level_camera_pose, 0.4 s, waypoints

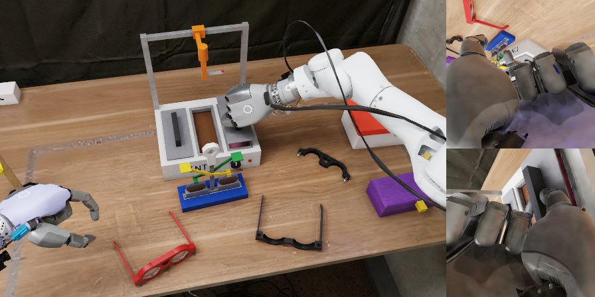R 30 767 700, -25 64 73, 96 10 25, 12, tips -58 -150 227, -56 -170 228, -30 -142 132, -9 -144 128, 10 -152 121. L -246 696 347, 42 91 2, -3 0 100, 31, tips -56 152 215, -55 192 217, -25 158 120, -4 160 116, 15 165 107. Camera 885, 0 79 61, 100 0 0
R507692425475564573596510525012t500500500i500500500m500500500r500500500l500500500 L439674337542591502497500600031t500500500i500500500m500500500r500500500l500500500

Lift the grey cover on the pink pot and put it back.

R507691426474563573596511525000 L439674337542591502497500600033
